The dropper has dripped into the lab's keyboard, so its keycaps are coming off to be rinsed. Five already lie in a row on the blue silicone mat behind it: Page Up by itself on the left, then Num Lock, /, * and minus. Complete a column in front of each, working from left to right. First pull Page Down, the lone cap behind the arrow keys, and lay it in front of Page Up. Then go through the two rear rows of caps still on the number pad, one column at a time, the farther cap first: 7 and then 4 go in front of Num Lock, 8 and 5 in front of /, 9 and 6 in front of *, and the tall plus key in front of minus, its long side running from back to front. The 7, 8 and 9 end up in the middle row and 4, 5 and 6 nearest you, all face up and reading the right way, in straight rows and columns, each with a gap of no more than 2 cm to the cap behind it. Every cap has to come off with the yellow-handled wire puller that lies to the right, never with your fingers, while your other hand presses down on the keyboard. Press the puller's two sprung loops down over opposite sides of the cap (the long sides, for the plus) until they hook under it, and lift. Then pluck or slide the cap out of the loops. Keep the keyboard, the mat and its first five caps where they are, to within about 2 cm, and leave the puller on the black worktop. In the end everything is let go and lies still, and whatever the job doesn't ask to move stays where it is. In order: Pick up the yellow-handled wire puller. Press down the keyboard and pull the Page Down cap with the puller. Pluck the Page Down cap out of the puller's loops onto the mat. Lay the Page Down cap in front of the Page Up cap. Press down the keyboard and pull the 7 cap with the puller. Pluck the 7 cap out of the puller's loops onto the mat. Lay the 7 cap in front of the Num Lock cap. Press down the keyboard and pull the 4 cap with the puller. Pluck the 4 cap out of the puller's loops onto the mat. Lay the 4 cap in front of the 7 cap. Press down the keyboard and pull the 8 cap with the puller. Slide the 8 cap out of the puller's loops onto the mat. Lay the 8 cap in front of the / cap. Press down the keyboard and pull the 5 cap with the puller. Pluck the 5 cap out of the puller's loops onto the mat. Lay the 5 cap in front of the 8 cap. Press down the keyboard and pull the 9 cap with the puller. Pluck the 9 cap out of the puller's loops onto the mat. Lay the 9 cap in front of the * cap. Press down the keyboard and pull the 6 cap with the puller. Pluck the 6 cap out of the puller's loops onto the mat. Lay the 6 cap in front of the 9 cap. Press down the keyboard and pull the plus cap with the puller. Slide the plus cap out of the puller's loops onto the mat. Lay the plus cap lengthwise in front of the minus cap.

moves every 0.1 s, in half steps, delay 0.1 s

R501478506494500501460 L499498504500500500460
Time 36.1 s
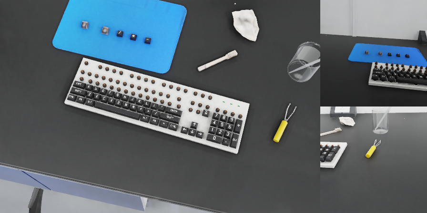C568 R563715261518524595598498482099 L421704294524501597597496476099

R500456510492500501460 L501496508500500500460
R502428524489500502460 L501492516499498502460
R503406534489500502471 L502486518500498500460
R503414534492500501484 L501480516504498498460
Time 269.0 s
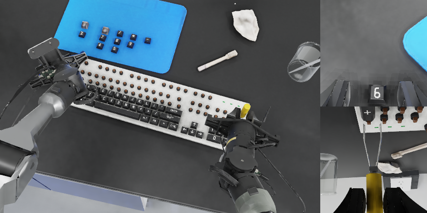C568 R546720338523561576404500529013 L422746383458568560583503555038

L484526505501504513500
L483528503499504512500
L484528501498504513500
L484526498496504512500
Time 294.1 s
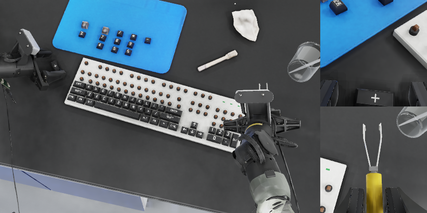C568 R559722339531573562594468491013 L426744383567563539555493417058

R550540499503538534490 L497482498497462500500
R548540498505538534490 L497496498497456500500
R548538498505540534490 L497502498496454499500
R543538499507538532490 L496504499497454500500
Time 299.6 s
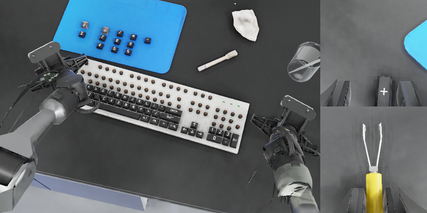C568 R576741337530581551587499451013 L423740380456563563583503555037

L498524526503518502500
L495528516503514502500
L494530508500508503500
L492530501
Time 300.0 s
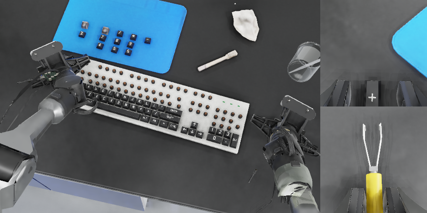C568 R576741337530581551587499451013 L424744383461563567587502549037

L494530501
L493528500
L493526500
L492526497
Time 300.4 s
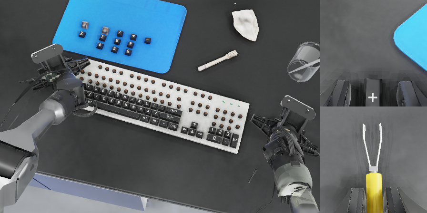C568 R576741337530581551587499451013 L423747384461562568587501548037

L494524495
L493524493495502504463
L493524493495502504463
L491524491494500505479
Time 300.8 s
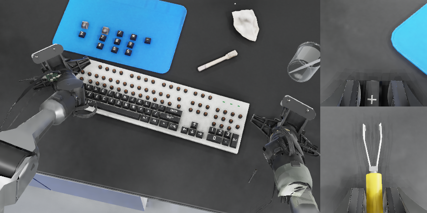C568 R576741337530581551587499451013 L424747384462561569588500548019

L490524493494500505485
L490524493495500506485
L489522492496500505485
R500510500 L491506491495500504490
R501522498 L491492491495502504490
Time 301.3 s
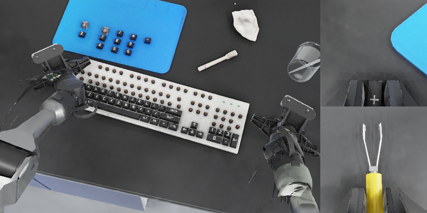C568 R576741337530581551587499451013 L424747385462561569588500548016

R503530500 L510472497495508504490
R504534498499502502490 L528454503494514501490
R503526500 L553448511496522499490
R504516498 L578444519498528496490
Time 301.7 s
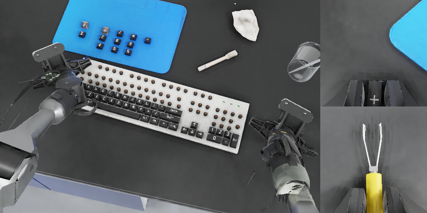C568 R576745337530581550587498451013 L425745384463564568589503545016

R504510498 L591450521498534496490
R504506498 L570462516500526497490
R505508496 L570462516502528497490
R505512496 L578460519502530494490
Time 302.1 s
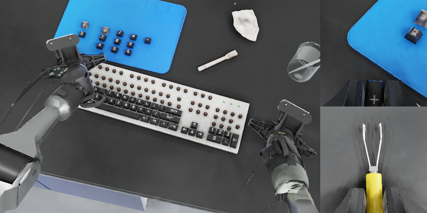C568 R575747337530581551587499451013 L436740386473567569594504533016

R506514495 L591456524502534494490
R506514495 L575462519502530494490
R506518492 L579470517504530495490
R506520492496504499490 L586472518505534494490
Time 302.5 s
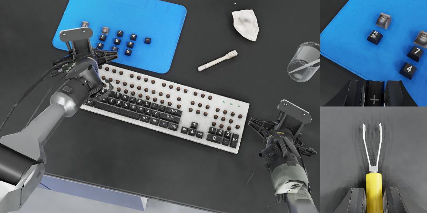C568 R575747338530580552587500451013 L446736388483569571598503521016

R507522490494504498490 L595468519507536493490
R507522490494504498490 L606472517510542493490
R505522489494504498490 L610476515515544493490
R507522487493504500490 L598478514516540492490
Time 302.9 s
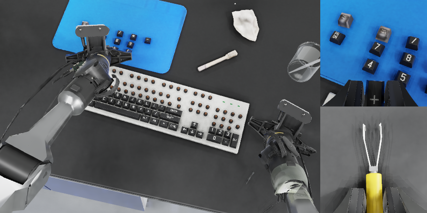C568 R576747338530579553587500451013 L458735389494570571600503505016

R507520487493502500526 L601476514519540491490
R507520487493502500526 L605470514519542491490
R507520487493504500519 L598468514520538490490
R504520488493502500500 L595464515520538490490
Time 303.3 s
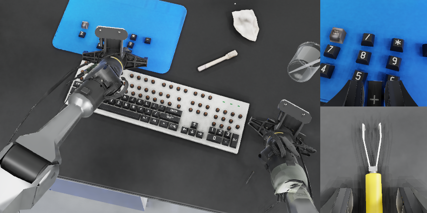C568 R576747338530579553587500451036 L470737390507568573599504487016

R505520486493504500500 L594460514519536487490
R505520486493504500500 L572458513518528488490
R505520486493504500500 L551456512517518487490
R504510488493502500500 L536454511515512486490
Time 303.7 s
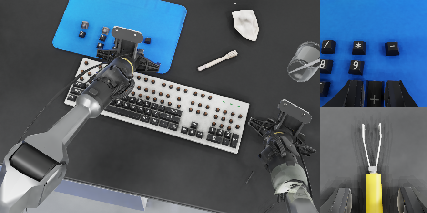C568 R576747338530579553587500451037 L479739390516567572596505474016

R504502488493502500500 L532452513516510485490
R501480491 L529450514516508485490
R503460492496500499500 L529450514516508485490
R499438484 L529452514516508485490
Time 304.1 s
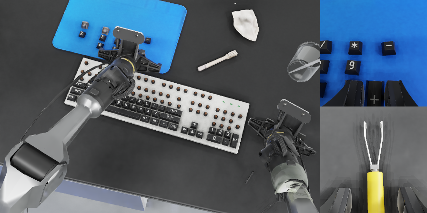C568 R575747338529581551587499451037 L480739390517567572596505473016

R493416483 L529452514515508486490
R494428488 L529450514516508485490
R490434483 L528452513515508486490
R486442478 L528452513515508486490
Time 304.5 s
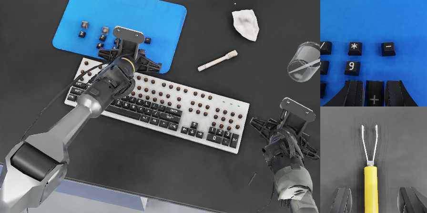C568 R574739335530582550587498451037 L480739390517567572596505473016

R486444475 L528452513515508486490
R489452475 L528452513515508486490
R489460477 L528452513515508486490
R495472484 L528452513515508486490
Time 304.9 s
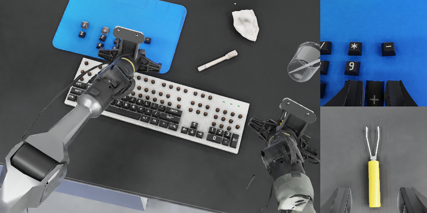C568 R572732332530581550587499451037 L480739390517567572596505473016

R495474486 L528452513515508486490
R497476488 L528452513515508486490
R495476486 L526456512515508486490
R495474486 L520462510511506488490
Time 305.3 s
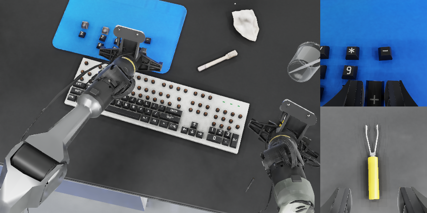C568 R571729330530581550587499451037 L482737391519565573596503472016

R495476486 L513472507509504491490
R495478489 L508478503506502495490
R497482493 L508478503506502495490
R499486494 L508480503505502496490
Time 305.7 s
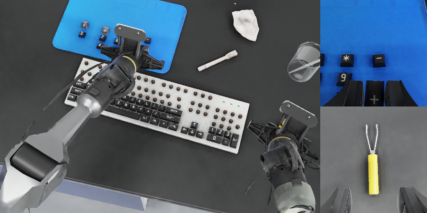C568 R570727328530581550587499451037 L483736392522563574596501471016

R500490497 L508480503505502496490
R500490497 L505480504505502496490
R500490497 L506480502505502496490
R501490498 L508480503505502496490
R501490498 L506482502505502496490
R501490498 L506480502505502496490
R501490498 L506480502505502496490
R501490498 L506480502505502496490
R501490498 L506482502505502496490
R501494498 L506482502505502496490
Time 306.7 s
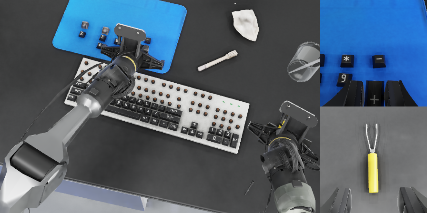C568 R570726328530581550587498451037 L483735392522563574596501471016

R500496500 L506484502505502496490
L506488502
L506490502
L504490501
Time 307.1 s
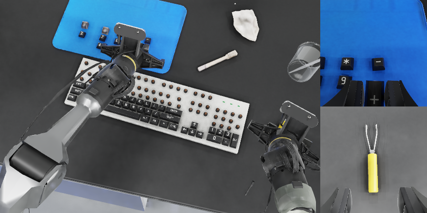C568 R570726328530581550587499451037 L483734392522562575596501471016

L504490501
L504492501
L504492501
L504492501
L504492501
L504492501
L503492500
L503494500
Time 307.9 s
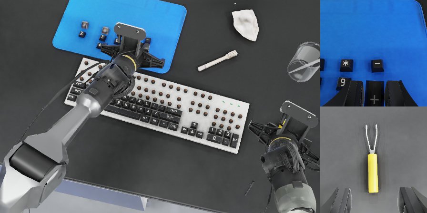C568 R570726328530581550587499451037 L483734392523562575596501471016

L503494500
L503496500
L503496500
L507510507500502500490
L511522515499502502490
L514536522498500503490
L512548524496498505490
L509548514495498504490
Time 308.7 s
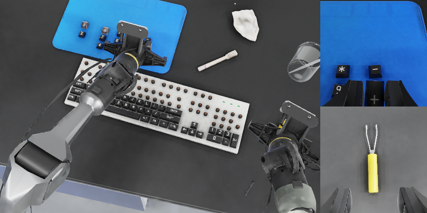C568 R570726328530581550587499451037 L485736395523562576596501471016

L507542507
L505534504
L503530502
L503526502
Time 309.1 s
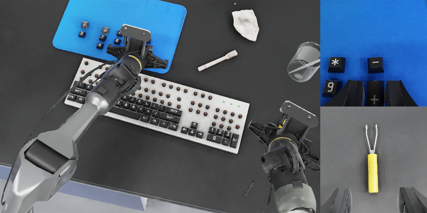C568 R570726328530581550587499451037 L485743396521564574596502471016

L503524502
L503518500
L501514498
L501512498499502502514
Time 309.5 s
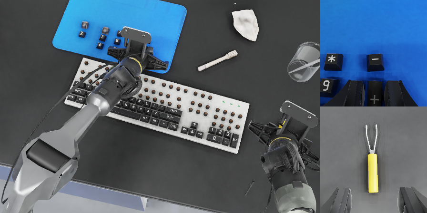C568 R570726328530581550587499451037 L485746396521563575596502471016

L501510498499502502508
L501510498499502502506
L501510498
L501510498
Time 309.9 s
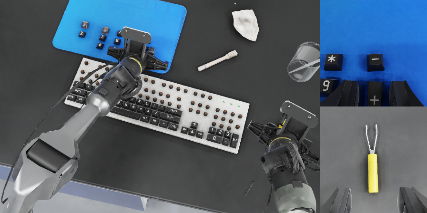C568 R570726328530581550587499451037 L485746396521563575596502471024

L501510498
L501510498
L501486498
L503462500
L498434486
L493412473
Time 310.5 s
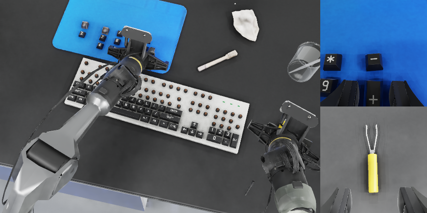C568 R570726328530581550587499451037 L486745396521564574595503470024

L466418468501498498540
L443440469497498498540
L439470478496498499532
L428478483494498501512
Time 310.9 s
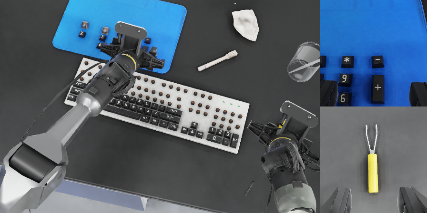C568 R570726328530581550587499451037 L482733390521565573595502470062

L423476484496498499500
L426472483496498499500
L439474486497498498500
L449480488
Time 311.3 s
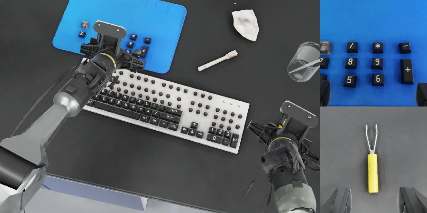C568 R570726328530581550587499451037 L470729387520568571596502471070

L458486490497498498500
L467490491
L472492495
L475496494497498498500
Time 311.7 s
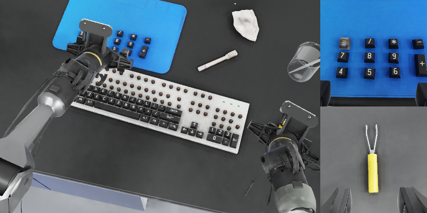C568 R570726328530581550587499451037 L463726385520569570596502472070

L478498496
L478500496
L479502495
L476502495496498499500
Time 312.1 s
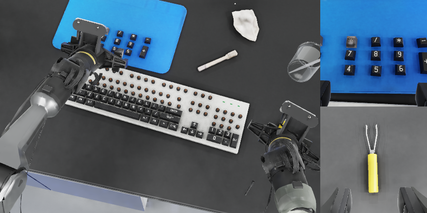C568 R570726328530581550587499451037 L460724385520569569596501471070

L482502497
L488504499
L493508500
L494508501
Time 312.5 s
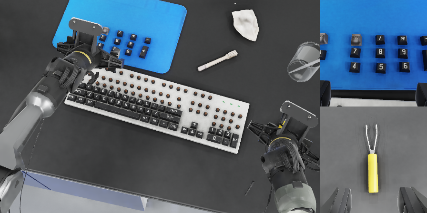C568 R570726328530581550587499451037 L459723384520570569596501471070

L494508501
L494508501
L494508501
L494508501
L494508501
L494508501
L494508501
L496508499
L497506500
L500506500
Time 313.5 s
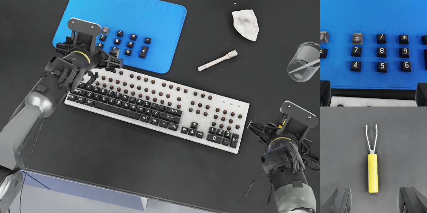C568 R570726328530581550587499451037 L458724384519570569596501472070

hold
hold
hold
hold
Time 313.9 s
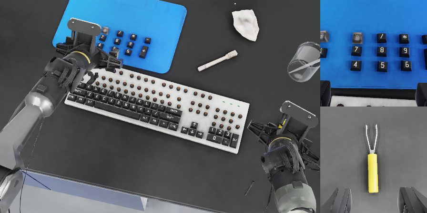C568 R570726328530581550587499451037 L458724384519570568596501472070

hold
hold
hold
hold
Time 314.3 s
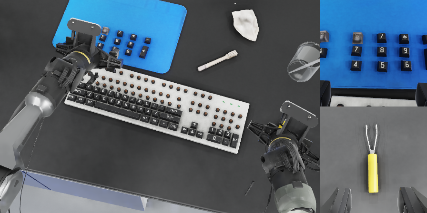C568 R570726328530581550587499451037 L458724384519570568596501472070

hold
hold
hold
hold
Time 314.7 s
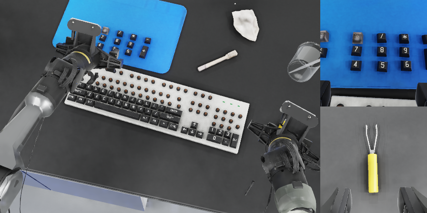C568 R570726328530581550587499451037 L458724384520570568596501472070

done
